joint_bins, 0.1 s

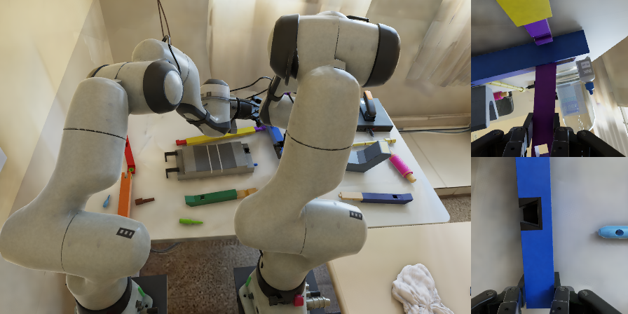R joints -11 20 -7 -139 9 156 -30, 453 -352 18, -2 3 -100, 8 -100 -3, 31. L joints -12 55 -22 -86 -95 137 -26, 628 -325 102, 14 -95 -28, 97 8 21, 26. Camera -317 -1 922, 66 -13 -74, -12 -99 7

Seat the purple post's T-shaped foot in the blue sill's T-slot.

128 128 128 129 128 128 128 0 128 128 128 128 127 128 129 0
